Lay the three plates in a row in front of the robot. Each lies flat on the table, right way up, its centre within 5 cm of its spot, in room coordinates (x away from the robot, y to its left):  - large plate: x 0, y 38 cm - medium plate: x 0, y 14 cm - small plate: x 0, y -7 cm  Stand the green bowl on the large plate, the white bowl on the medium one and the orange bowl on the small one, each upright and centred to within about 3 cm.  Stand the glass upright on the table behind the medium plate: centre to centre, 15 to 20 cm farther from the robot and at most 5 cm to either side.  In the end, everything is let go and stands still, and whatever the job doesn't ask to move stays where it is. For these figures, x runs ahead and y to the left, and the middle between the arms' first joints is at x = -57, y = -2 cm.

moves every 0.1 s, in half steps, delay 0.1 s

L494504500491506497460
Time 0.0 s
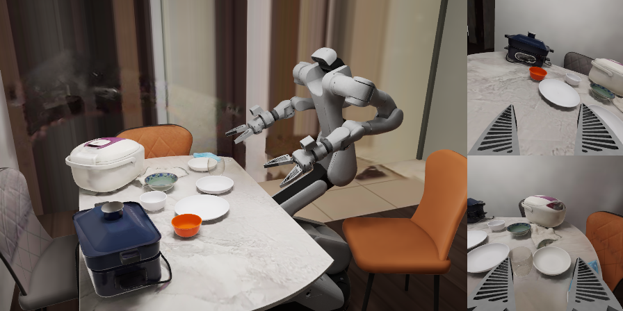C520 R493661769413538468465500594120e652617805 L537661646413538467455470584119e685619715

L489508502481510493460
L480510503472516490460e523516415
L473512505466520489460e521520397
L466516506456528486461
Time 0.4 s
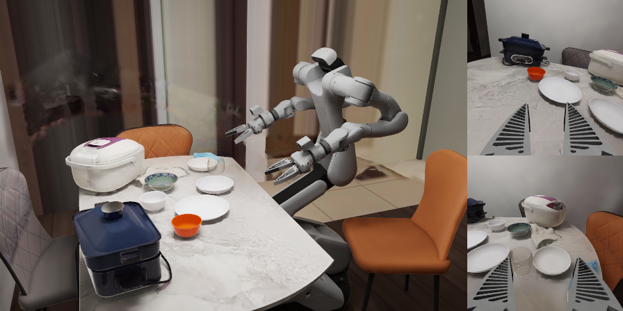C520 R493661769413538468465500594119e652617805 L535664646413539468460485590056e687621706

L463518508451530484484
L463518508451530484500
L462520509451530482500
L463522508451528482500
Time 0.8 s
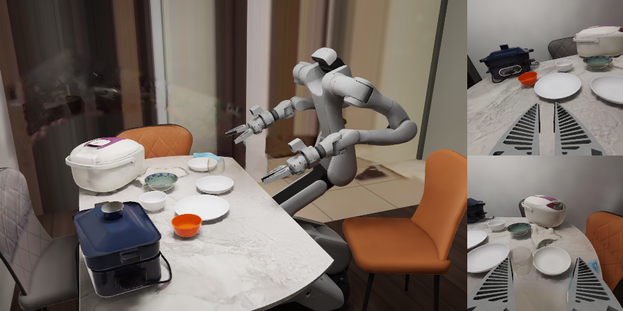C520 R493661769413538468465500594119e652617805 L529667647412539472479520596027e687625686

L463520508451528482500
L463520508451530482500
L463520508451530482500
L464522506451530482500
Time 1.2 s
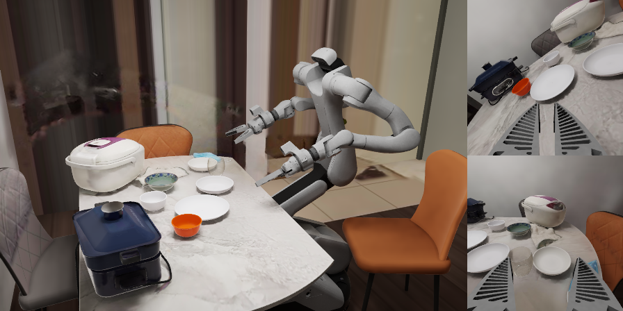C520 R493661769413538468465500594119e652617805 L522672649412541476502553585027e681627665

L464522504451530482500
L464520504449530483500
L464520504449528483500
L463520501449528481500
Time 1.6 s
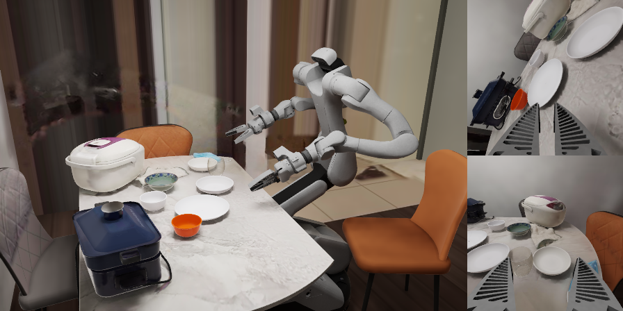C520 R493661769413538468465500594119e652617805 L515677650413545479525576559027e668626645

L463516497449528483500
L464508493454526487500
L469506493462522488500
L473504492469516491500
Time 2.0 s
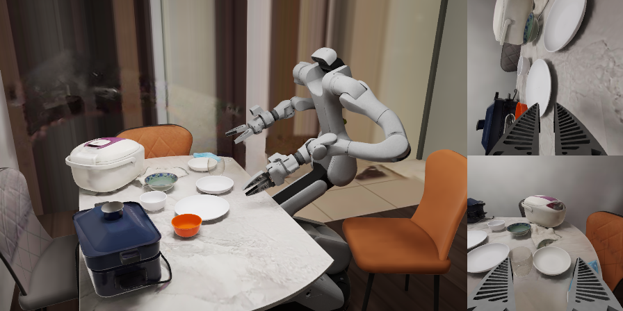C520 R493661769413538468465500594119e652617805 L509682652415549481545586523027e651622630

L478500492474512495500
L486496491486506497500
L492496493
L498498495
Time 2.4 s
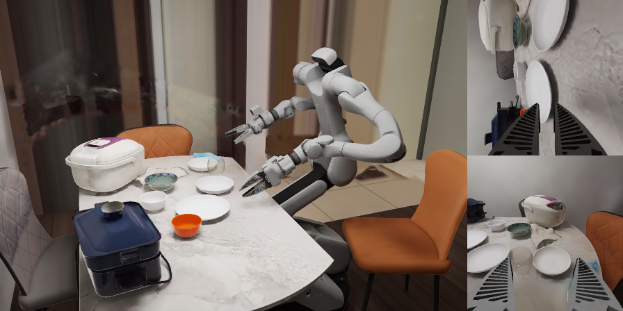C520 R493661769413538468465500594119e652617805 L507682651416550480548587512027e645620626

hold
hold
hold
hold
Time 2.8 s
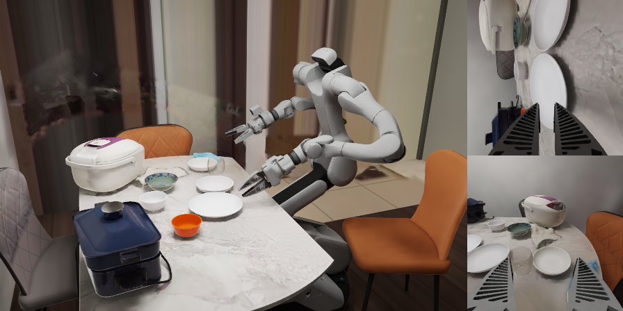C520 R493661769413538468465500594119e652617805 L506682651416550480548587511027e644620626

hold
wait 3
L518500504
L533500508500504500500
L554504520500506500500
